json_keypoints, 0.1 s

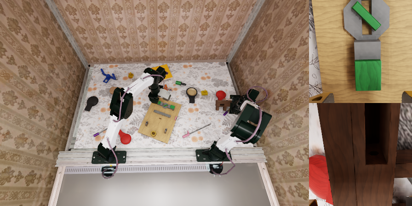R 318 -476 55, 56 -4 -83, -82 5 -56, 66. L 360 9 73, -8 -17 -98, -92 39 1, 48. Camera -169 16 958, 49 2 -87, -1 -100 -3
{"right": {"points": [251.0, -470.6, 154.0, 353.6, -478.3, 79.0, 283.1, -473.7, 30.8]}, "left": {"points": [369.5, 28.9, 191.3, 328.8, 22.2, 73.6, 391.7, -4.7, 73.2]}}

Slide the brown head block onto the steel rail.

{"right": {"points": [259.2, -470.3, 141.4, 362.0, -478.4, 66.2, 290.7, -473.5, 17.8]}, "left": {"points": [369.6, 29.0, 191.3, 328.4, 22.4, 73.6, 392.2, -4.9, 73.2]}}
